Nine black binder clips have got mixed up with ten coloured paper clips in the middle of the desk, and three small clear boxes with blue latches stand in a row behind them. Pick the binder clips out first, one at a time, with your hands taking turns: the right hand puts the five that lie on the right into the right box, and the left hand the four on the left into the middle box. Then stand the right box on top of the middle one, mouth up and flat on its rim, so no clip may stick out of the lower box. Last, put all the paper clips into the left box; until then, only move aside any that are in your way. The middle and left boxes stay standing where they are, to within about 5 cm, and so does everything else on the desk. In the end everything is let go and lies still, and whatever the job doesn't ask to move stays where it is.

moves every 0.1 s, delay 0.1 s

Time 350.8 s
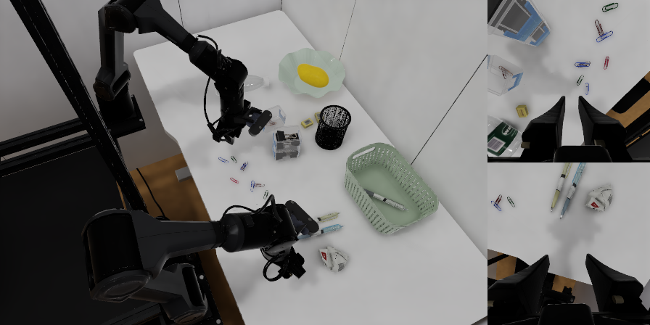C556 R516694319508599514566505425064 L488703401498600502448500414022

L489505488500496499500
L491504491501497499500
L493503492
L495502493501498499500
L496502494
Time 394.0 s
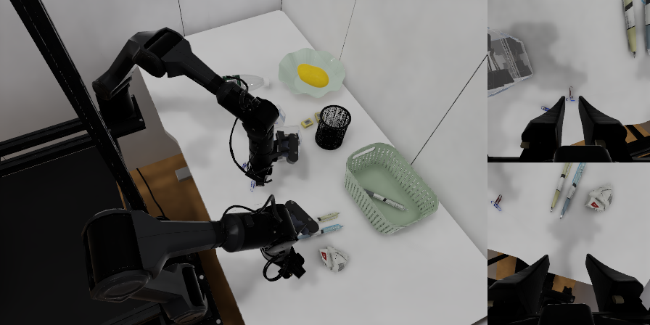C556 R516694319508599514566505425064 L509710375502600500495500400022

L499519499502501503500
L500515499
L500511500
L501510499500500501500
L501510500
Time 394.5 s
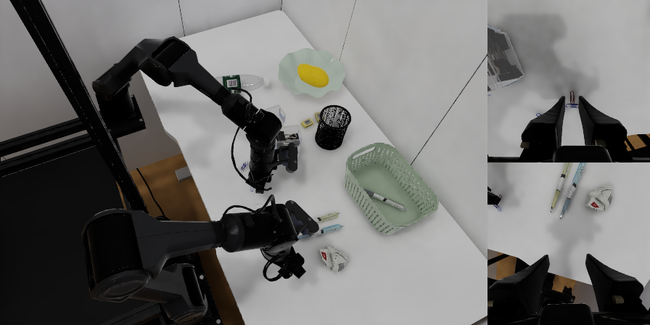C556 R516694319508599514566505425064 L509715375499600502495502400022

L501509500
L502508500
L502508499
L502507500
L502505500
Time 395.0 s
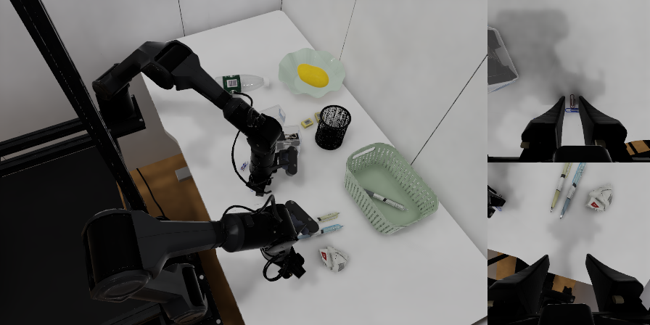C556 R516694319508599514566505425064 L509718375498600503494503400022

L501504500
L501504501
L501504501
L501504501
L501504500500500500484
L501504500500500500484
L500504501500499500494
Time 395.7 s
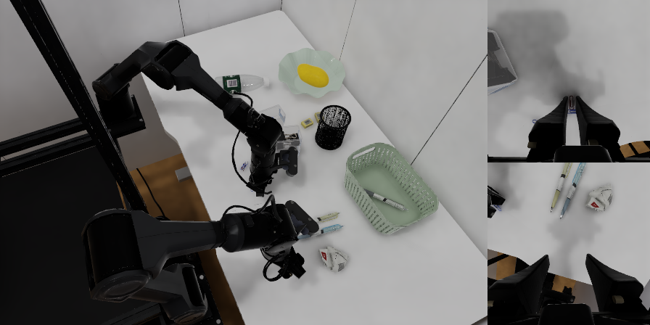C556 R516694319508599514566505425064 L509718375499600502494502400007

L499503502
L499503502
L499503502
L499503502500500501505
L499503502
L499504502
L499503502
L499503501
L499503501
L499503502
L499503502
L499484502499500498500
L499464502497500496500
L496454517497494495500
L496447530496489495500
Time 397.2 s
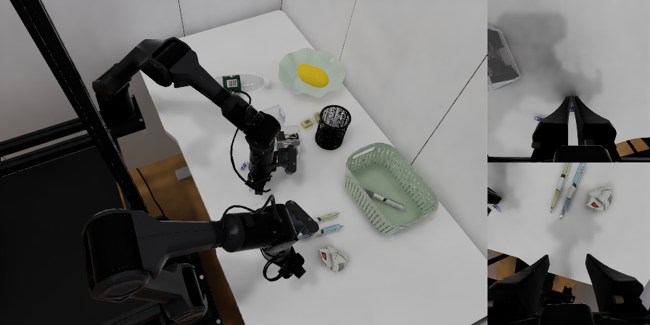C556 R516694319508599514566505425064 L508713376501600501494501400007

L496459539497485496500
L497473543498483498500
L496482543499482499500
L498486528499488499500
L502487527498488498500
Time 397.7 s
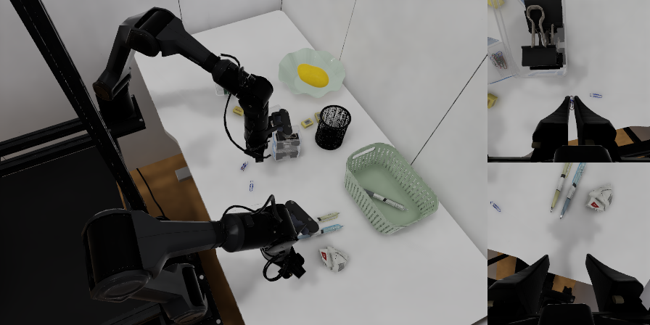C556 R516694319508599514566505425064 L506704394502600501515501401007

L506487531498487498500
L507488538498484498500
L506488528499488499500
L509490527498488499500
L513491528498487499500
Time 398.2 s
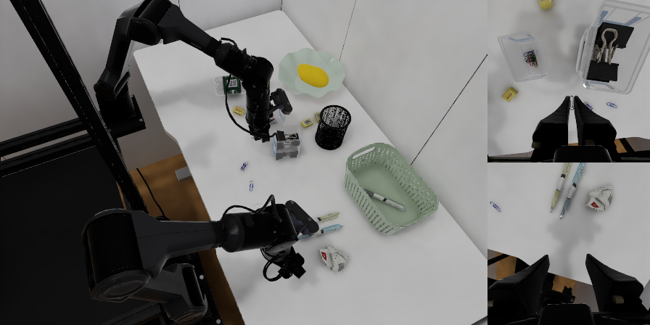C556 R516694319508599514566505425064 L508703407502600502530501405007

L517491534498485499500
L514491526499488498500
L515494526499489499500
L516497528499488500500
L520498534499486500500
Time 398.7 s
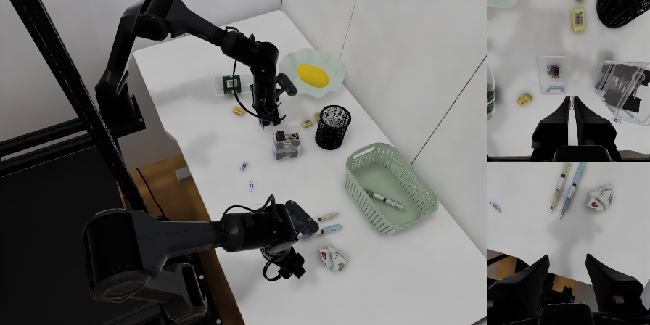C556 R516694319508599514566505425064 L515703421504600501547500412007

L515497526499488501500
L510496517499492501500
L507495510499494500500
L504498503499496500500
L503502501499497500500
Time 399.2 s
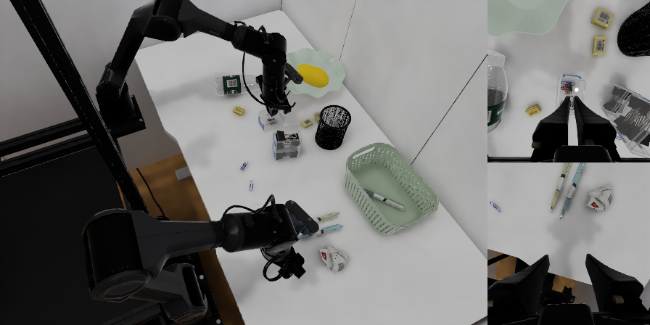C556 R516694319508599514566505425064 L519704428503600502555500416007

L502508499
L502512498
L502512498
L501511499
L501505499499498499514
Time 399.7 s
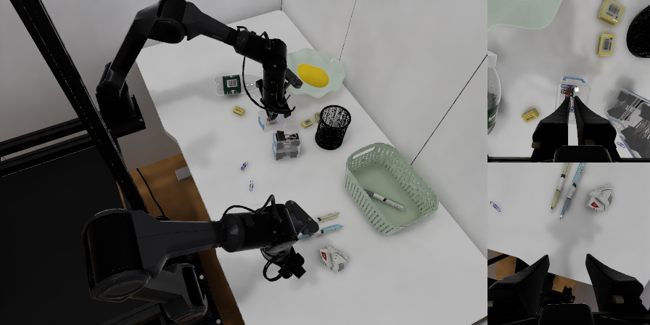C556 R516694319508599514566505425064 L518710428502600502555501417010

L501500499499499499506
L501497499
L501496499
L501496498
L501496498
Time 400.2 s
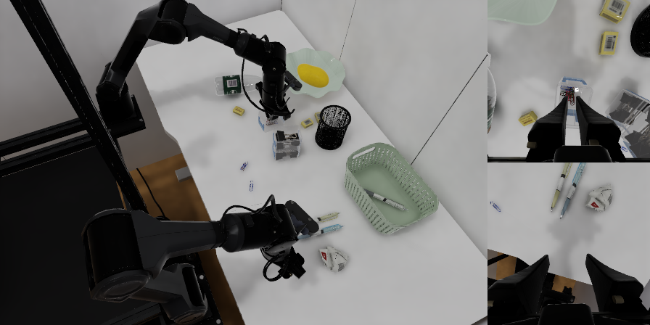C556 R516694319508599514566505425064 L518711428502600502555500417013

L501496499
L501497499
L501497499
L500479498499499500500
L499461498
L491463486498492500500
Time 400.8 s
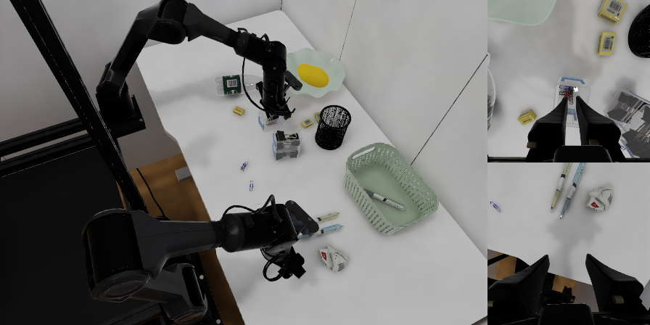C556 R516694319508599514566505425064 L519707428502600501556500417013

L483473474497487500500
L482486471497487501500
L477494467497486502500
L476496465497485502500
L480496469498486502500
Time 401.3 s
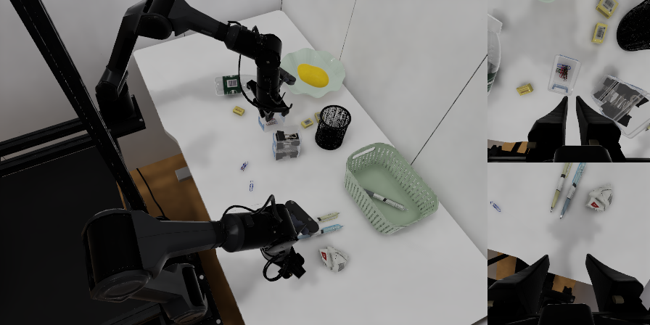C556 R516694319508599514566505425064 L511700417500600499571499429013

L483496466497485501509
L483497464497483501509
L485498470497486501505
L488500467497485501500
L489502463497483501500
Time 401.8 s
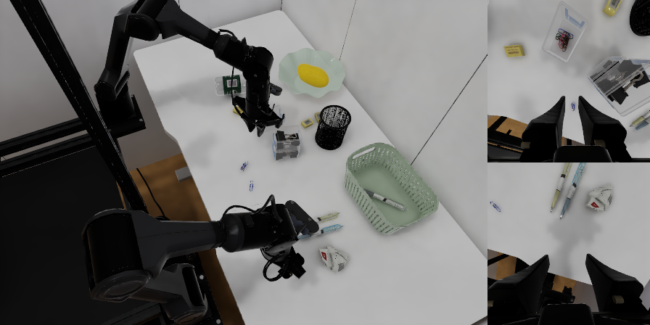C556 R516694319508599514566505425064 L505699405499600496584499446022

L492502471497486501500
L493505468497486502500
L494508464497484502500
L496508471498487502500
L499509469498487502500
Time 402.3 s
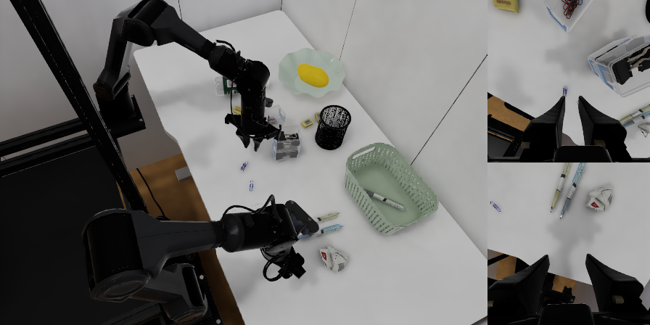C556 R516694319508599514566505425064 L502701391498600492594499467022

L501509471498487502500
L502509471498487502500
L500507479499491502500
L500507482499493502500
L501506484499494501500
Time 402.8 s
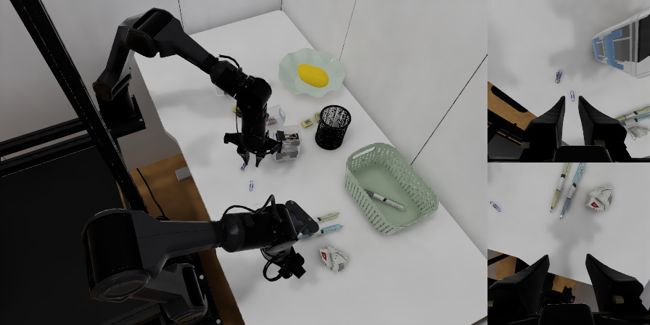C556 R516694319508599514566505425064 L503703382498599490598500482022

L501506484499494501500
L500506485499495501500
L500505486499495501500
L500505487499496501500
L500505488500496501500
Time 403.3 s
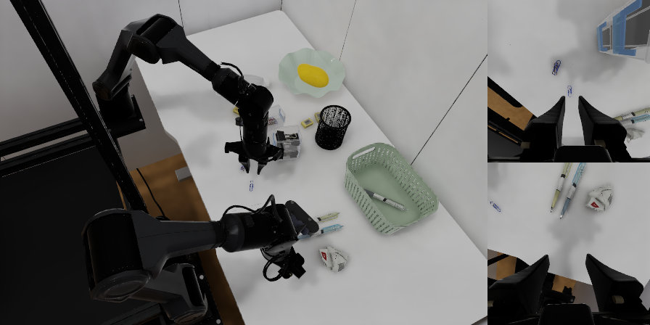C556 R516694319508599514566505425064 L504705378498599488599501489022

L500505488500496501500
L499504490
L498504494
L498503496
L498503497
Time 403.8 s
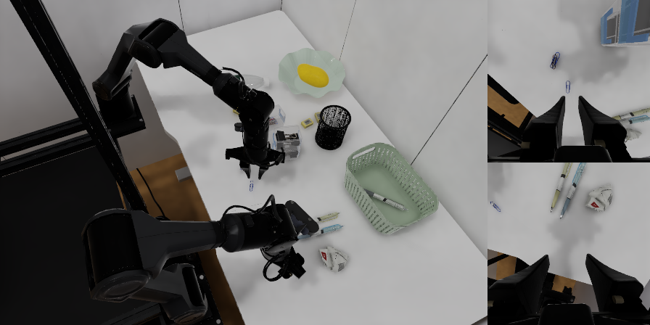C556 R516694319508599514566505425064 L504705375498599488600501493022

L498502497
L498502498
L498502498
hold
hold
hold
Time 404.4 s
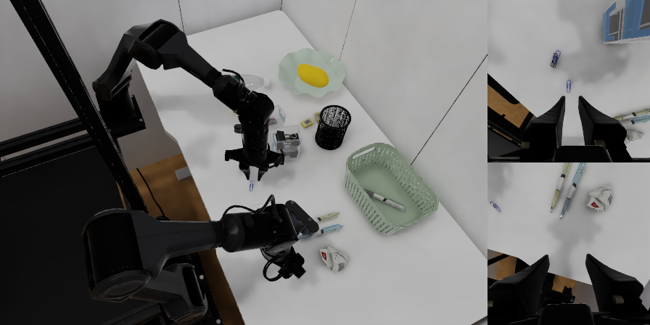C556 R516694319508599514566505425064 L504706374498599488600502493022

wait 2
L498510501
L497518501
L496523501
L497522501
L498518501
L499515500
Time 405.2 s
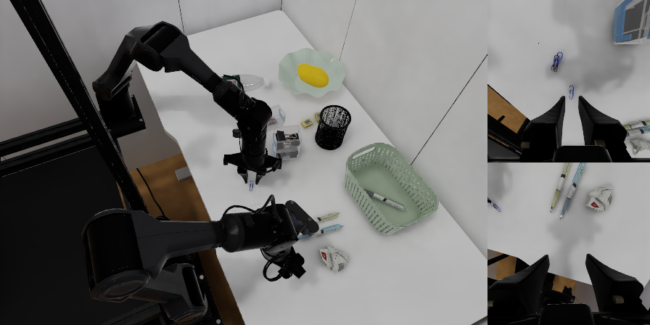C556 R516694319508599514566505425064 L502713375497599489600502493022

L499512500
L499512500
L499511500
L499511500
L499511500
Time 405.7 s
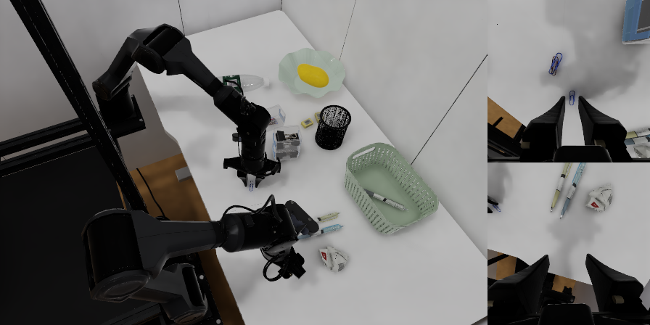C556 R516694319508599514566505425064 L502717375497599489600502494022

L499509500
L499506500
L499504500
L499504500
L499504500
L499504500
L499504500
L499504500499500500484
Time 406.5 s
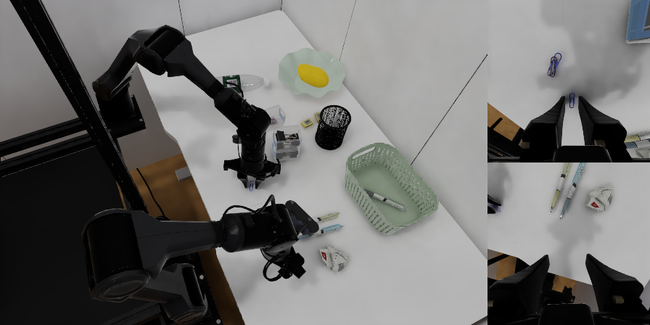C556 R516694319508599514566505425064 L502717375497599489600502493022

L499504500499500500484
L497503501500500501495
L497503502
L496503503
L496503502
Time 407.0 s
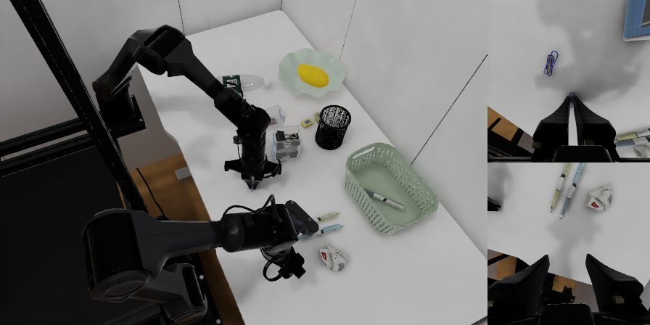C556 R516694319508599514566505425064 L503717374499599487600500493006

L497503502500500502506
L497503502
L497503502
L497503502
L497503502
L497503502
L497503502
L497503502
L497484502
L496464503
L498455518502497501500
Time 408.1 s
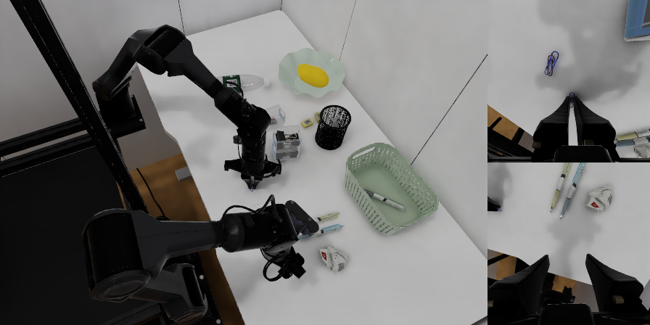C556 R516694319508599514566505425064 L501717375496599488600504493006

L506447530502494498500
L512458540502491496500
L513471547503489497500
L511482550504490497500
L507487536503493498500
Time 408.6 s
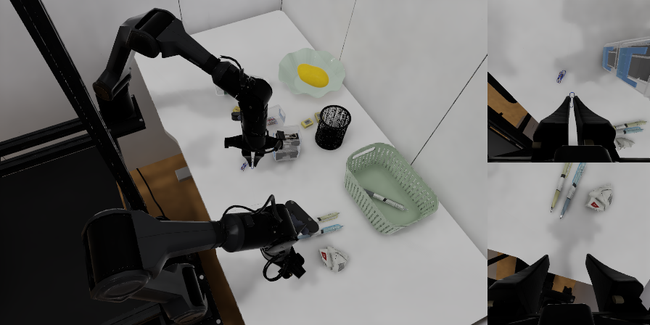C556 R516694319508599514566505425064 L504704388497599490600503503006

L509488534503493498500
L513488537503493497500
L515488544503491497500
L512488535503494497500
L513489535503494497500
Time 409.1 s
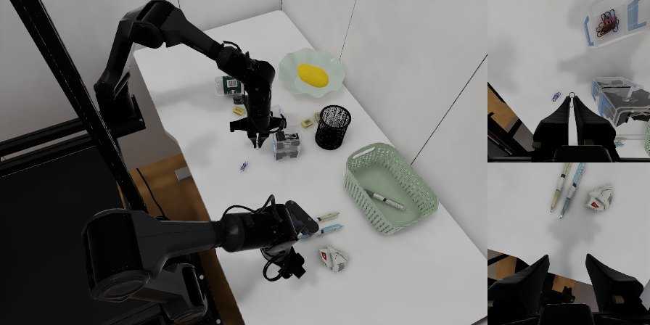C556 R516694319508599514566505425064 L508704403499600493599502515006

L515490537503494497500
L519490542503493497500
L516490533503495497500
L518492534503495497500
L519495536504494498500
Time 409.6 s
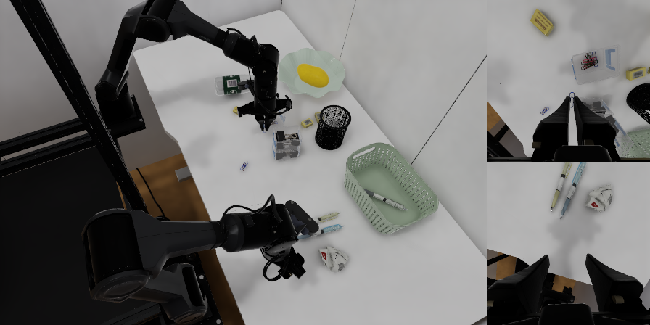C556 R516694319508599514566505425064 L512703415501600494597500522006

L522496541504493498500
L517495533504495498500
L512494524503497498500
L509493518502498498500
L507497512
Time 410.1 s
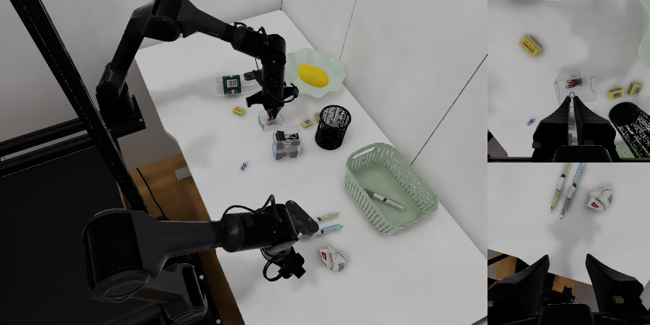C556 R516694319508599514566505425064 L518704425502600497596499529006

L505502509
L505507506
L505512505
L503515505
L502519505
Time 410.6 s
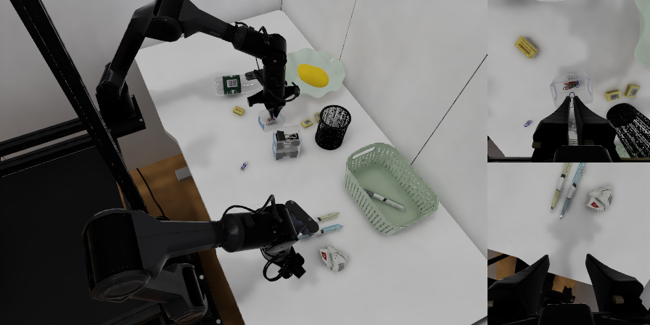C556 R516694319508599514566505425064 L519705426505600497596496529006

L500518506502500501514
L499516507502500501507
L498512507
L502500506
L505494505
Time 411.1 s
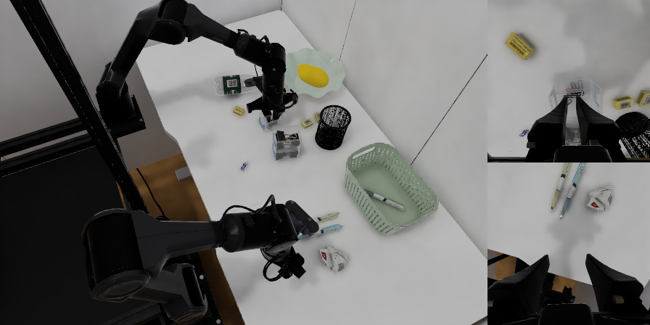C556 R516694319508599514566505425064 L518711426502600497595499530014

L504494505
L504494505
L504495503
L503495501
L502478500
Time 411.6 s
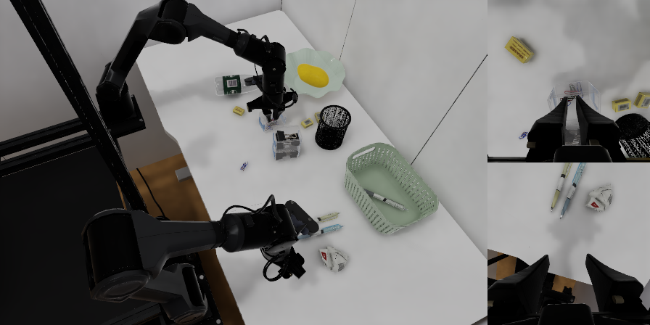C556 R516694319508599514566505425064 L518711427503600498596498529014

L501461499
L490464488500505500500
L478476476501511502500
L474489472501513503500
L470498467501515504500
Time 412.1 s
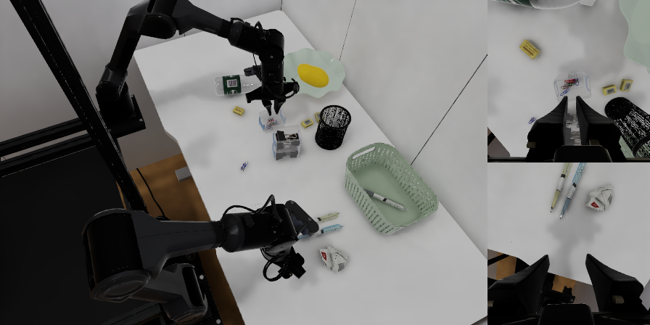C556 R516694319508599514566505425064 L516700422505600498597495522014

L469501466501516504500
L473501469501514503500
L476503467501515502509
L477505465501517502509
L481505470501515502505
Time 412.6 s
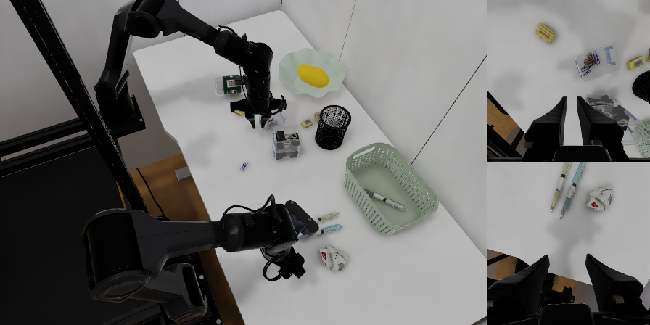C556 R516694319508599514566505425064 L505700408500600499600500499022

L482508469501515502500
L484509470500514501500
L485509471500514501500
L489508480500509501500
L490508483501508502500
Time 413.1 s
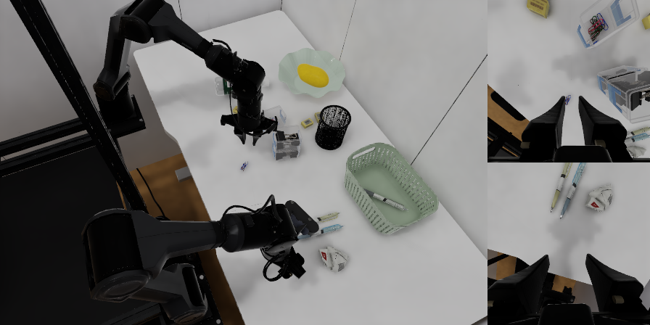C556 R516694319508599514566505425064 L501702398501600499598499482022

L491509485501507502500
L491510485501507502500
L492511487501507502500
L492511489501506503500
L493511490501505503500
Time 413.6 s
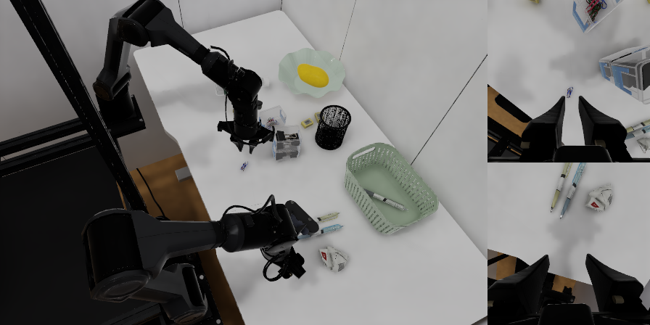C556 R516694319508599514566505425064 L499703393500600499597500474022

L493510490501505502500
L494509489500505502500
L495508490500505502500
L495507493501503502500
L496506495
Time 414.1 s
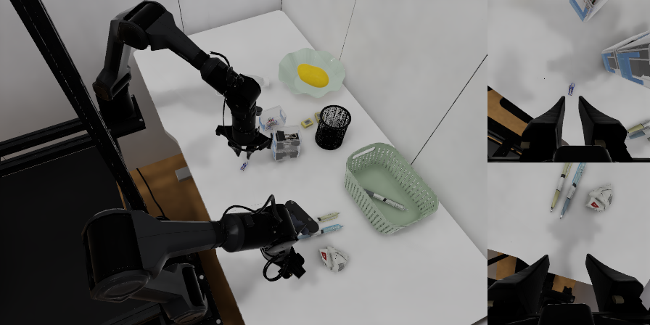C556 R516694319508599514566505425064 L497705391499600500595501470022

L497505496
L498505497
L498505497
L498505497
L498504498
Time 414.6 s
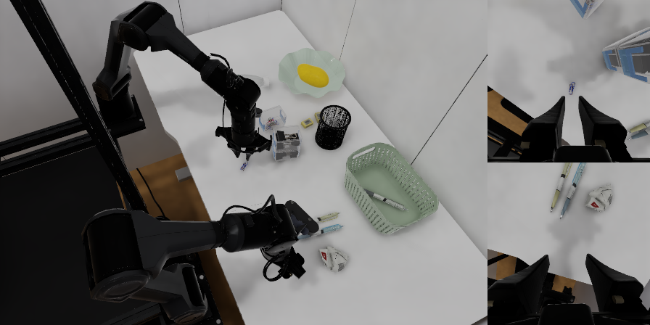C556 R516694319508599514566505425064 L497706390498600500595502469022

L499502498
hold
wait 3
L501505501503504498500
L501510502506509497500
L501514503508512496500
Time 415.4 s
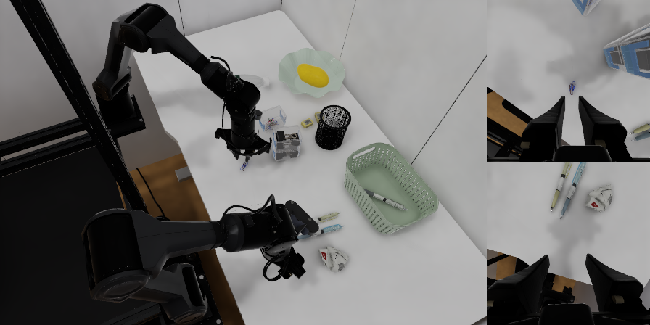C556 R516694319508599514566505425064 L497707390500600503594501466022

L500516504510514496500
L498518504507510498500
L498518503504506500500
L498517503502503501500
L497515503
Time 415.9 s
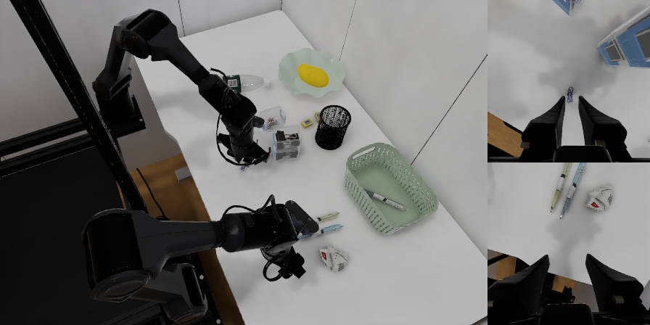C556 R516694319508599514566505425064 L498713390504599510589500455022

L497513503
L497511503
L497508503
L497509503
L497510503
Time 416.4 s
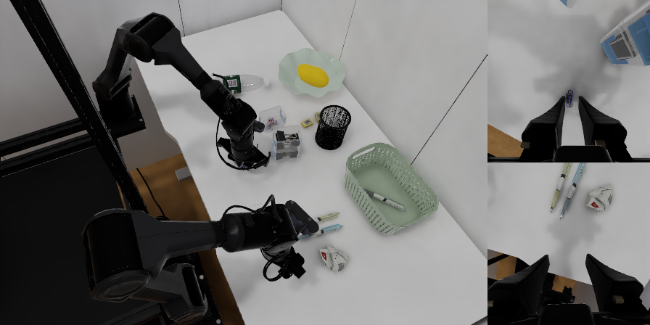C556 R516694319508599514566505425064 L498716390505599510589500455022

L496508504
L496506504
L497503504
L497502504
L497503504
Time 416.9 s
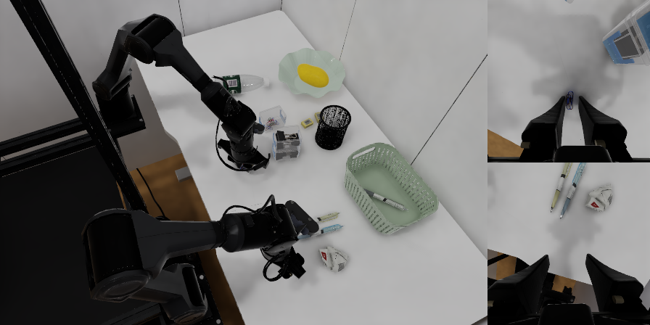C556 R516694319508599514566505425064 L498718390505599510589500454022

L497502503
L497502503
L497502503501500501484
L497502503501500501484
L498502502500500501494
L498502502
L498502502
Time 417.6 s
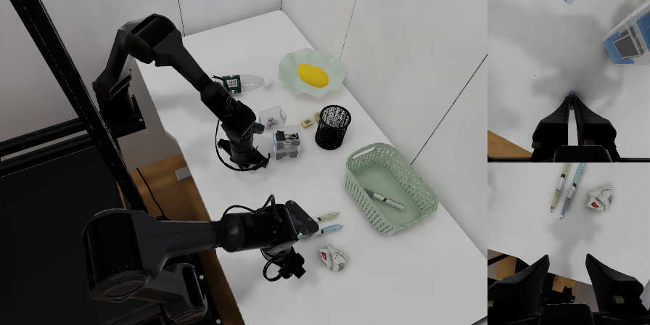C556 R516694319508599514566505425064 L498718390505599510589500454007

L498502502
L497502501
L497502501
L498502501
L498502501
L498501501
L498501501
L498502501
L498501501
L499485500
L499469500
L510459494
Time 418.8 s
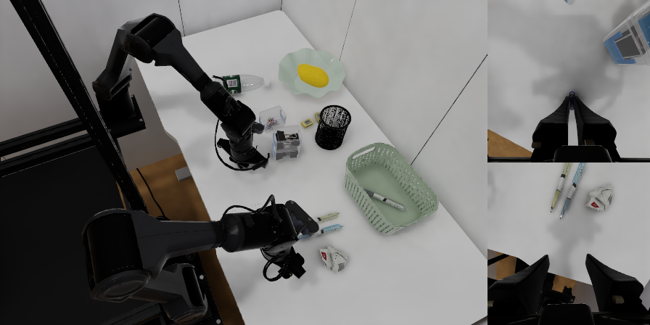C556 R516694319508599514566505425064 L496717392501599512588505453007

L526451485498499497500
L526460484497500495500
L516476489498500496500
L507489493
L505493494
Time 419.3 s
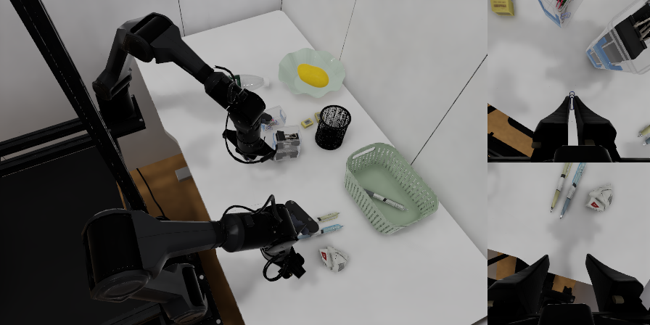C556 R516694319508599514566505425064 L501707390502599513589504454007

L506492493498500497500
L507491492497500497500
L506492493498500497500
L504494495
L501496497
